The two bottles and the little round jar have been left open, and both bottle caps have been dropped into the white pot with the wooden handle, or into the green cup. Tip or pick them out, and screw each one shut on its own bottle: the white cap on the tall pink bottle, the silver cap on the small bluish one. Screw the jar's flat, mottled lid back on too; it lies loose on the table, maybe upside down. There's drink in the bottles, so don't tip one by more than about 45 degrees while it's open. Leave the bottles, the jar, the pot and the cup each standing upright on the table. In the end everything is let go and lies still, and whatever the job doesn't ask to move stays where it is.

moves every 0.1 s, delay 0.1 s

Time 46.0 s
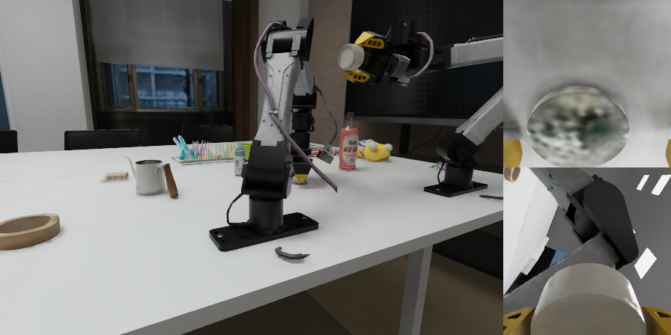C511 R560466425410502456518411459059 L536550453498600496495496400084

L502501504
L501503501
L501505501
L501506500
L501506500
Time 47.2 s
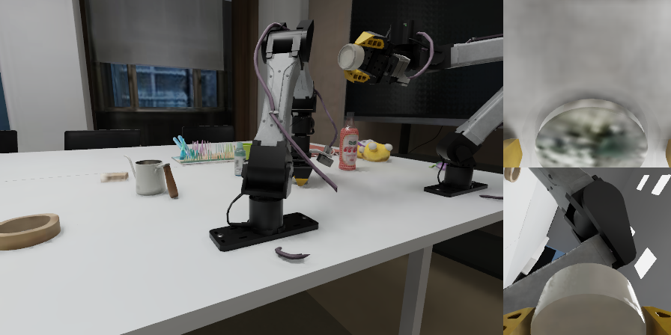C511 R560466425410502456518411459059 L537553454499600499495499400084

L501501500500499500490
L500500500500500500481
L500500499499500500481
L500500499499500500481
L500500499499500500481
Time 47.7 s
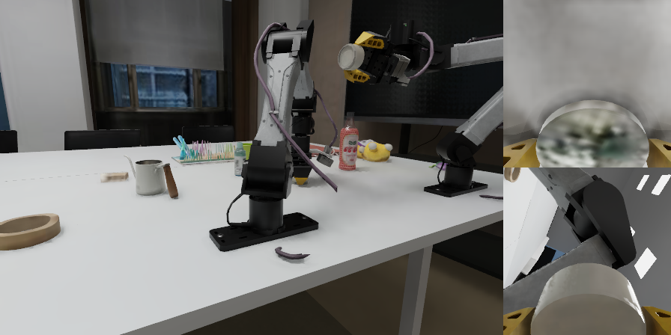C511 R560466425410502456518411459059 L537553454500600499495499400059

L500500499499500500481
L500500499499500500490
L501500500500500500490
L501494501500500500490
L501488500
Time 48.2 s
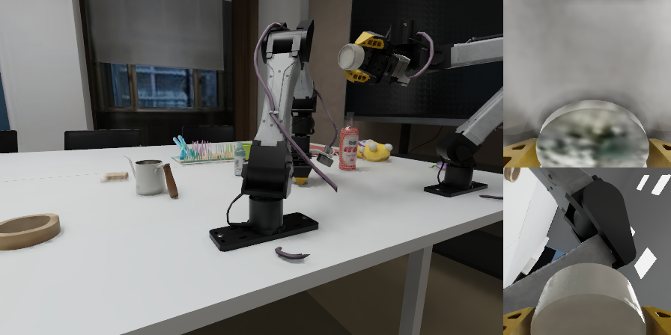C511 R560466425410502456518411459059 L537553454499600499495499400059

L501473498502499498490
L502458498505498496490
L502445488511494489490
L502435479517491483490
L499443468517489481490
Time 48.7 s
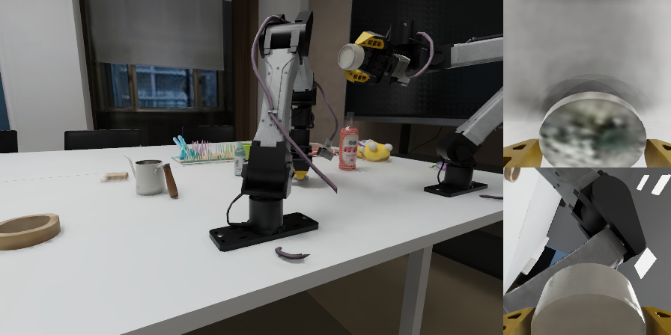C511 R560466425410502456518411459059 L536542447504600501498501400049

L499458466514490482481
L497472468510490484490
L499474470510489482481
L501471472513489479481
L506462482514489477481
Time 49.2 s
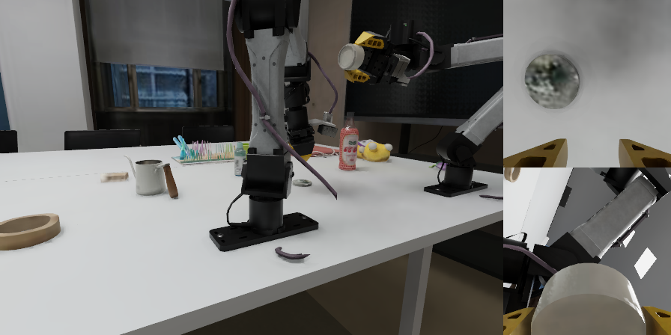C511 R560466425410502456518411459059 L535531434522596517509515402023

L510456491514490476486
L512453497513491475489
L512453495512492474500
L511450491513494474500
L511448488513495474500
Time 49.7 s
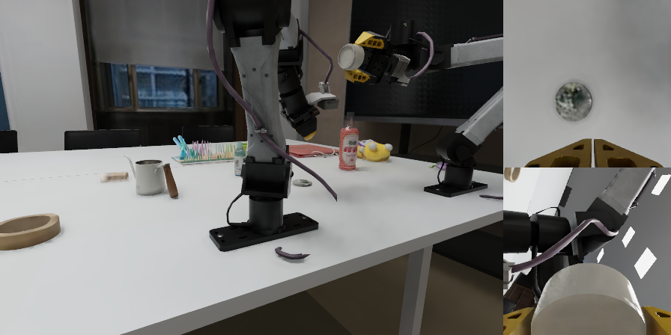C511 R560466425410502456518411459059 L539512430547579540528530409000

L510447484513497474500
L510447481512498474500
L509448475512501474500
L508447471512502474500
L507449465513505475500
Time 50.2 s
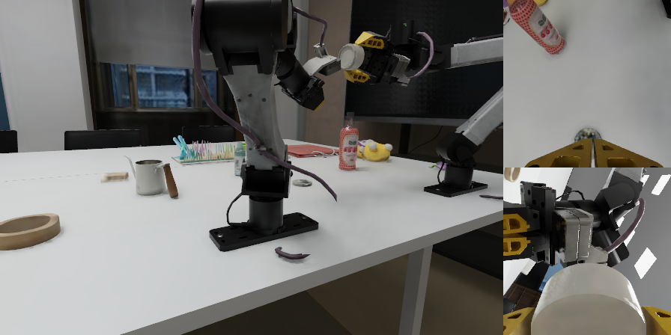C511 R560466425410502456518411459059 L542494424565554553539536415000

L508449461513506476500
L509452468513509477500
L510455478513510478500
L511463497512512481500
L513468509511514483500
